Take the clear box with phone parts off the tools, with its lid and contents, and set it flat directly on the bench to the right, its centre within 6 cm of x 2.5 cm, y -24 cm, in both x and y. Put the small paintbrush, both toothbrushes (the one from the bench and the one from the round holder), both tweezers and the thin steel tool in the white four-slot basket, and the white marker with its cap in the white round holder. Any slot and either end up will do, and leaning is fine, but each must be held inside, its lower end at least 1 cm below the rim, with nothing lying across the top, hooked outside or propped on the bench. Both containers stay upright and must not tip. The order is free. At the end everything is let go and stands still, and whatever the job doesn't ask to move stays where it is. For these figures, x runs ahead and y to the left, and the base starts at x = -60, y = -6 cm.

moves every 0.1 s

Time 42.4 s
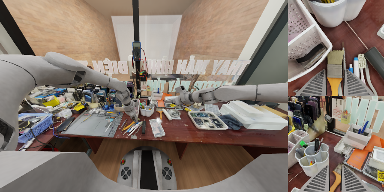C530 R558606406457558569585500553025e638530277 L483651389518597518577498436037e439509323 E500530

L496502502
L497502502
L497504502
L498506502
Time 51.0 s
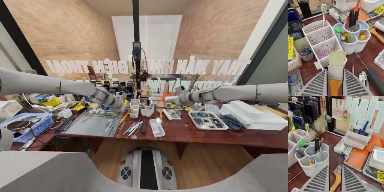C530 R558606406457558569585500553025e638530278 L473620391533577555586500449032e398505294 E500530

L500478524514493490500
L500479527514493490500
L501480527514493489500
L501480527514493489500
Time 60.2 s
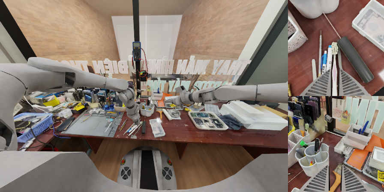C530 R558606406457558569585500553025e638530277 L490645372514597517579499439014e428511319 E500530

L498501499
hold
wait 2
L507505506
L515511512499499499500
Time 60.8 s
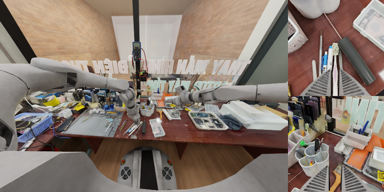C530 R558606406457558569585500553025e638530277 L491646373514598517580500439014e429511320 E500530

L516513512
L511512511
L507508506
L504506502
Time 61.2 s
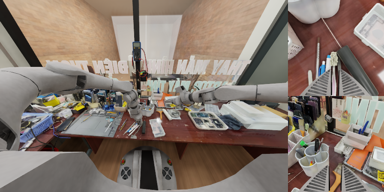C530 R558606406457558569585500553025e638530277 L495650377514598516580498440014e436514323 E500530

L502504501
L501502501
L498501503
L495500505
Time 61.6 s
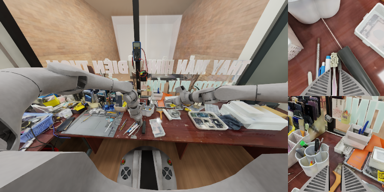C530 R558606406457558569585500553025e638530277 L495651378515598516580498440014e436515323 E500530

L494500504
L495500504
L497500503
L498500502
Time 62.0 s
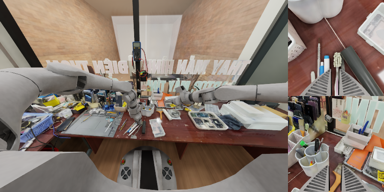C530 R558606406457558569585500553025e638530277 L493651379515598516580498440014e436515323 E500530

L498497500
L498494499
L495492492
L493493488
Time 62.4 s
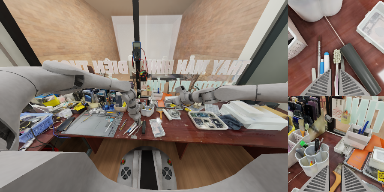C530 R558606406457558569585500553025e638530277 L492650376514598516580498439014e434514322 E500530

L492494489
L496495495
L498496496
L498496495
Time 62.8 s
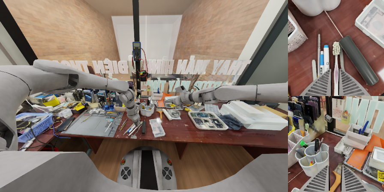C530 R558606406457558569585500553025e638530277 L490648373514598516580498439014e429513320 E500530

L498496496
L498496497
L498497497e491503497
L498497497e491503497
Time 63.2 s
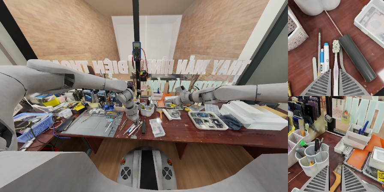C530 R558606406457558569585500553025e638530277 L489647371515598516580498440014e427512319 E500530

L496500493
L498499495
L499499498
hold
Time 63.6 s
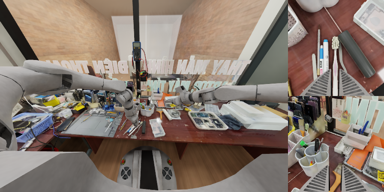C530 R558606406457558569585500553025e638530277 L488647370514598516580498440014e425513318 E500530

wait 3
L501503501501501500500
L502507503
L503510502
L503511502
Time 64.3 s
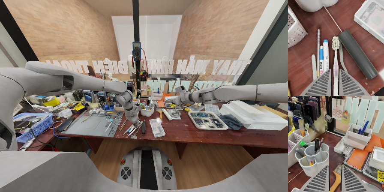C530 R558606406457558569585500553025e638530277 L488649370514598517579499439014e426514319 E500530

L503510502
L503508502
L502507501
L502506501
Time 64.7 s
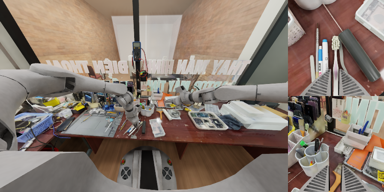C530 R558606406457558569585500553025e638530277 L488652370514598517579499439014e427515319 E500530

L502505502
L502504502
L502503501
L502502501
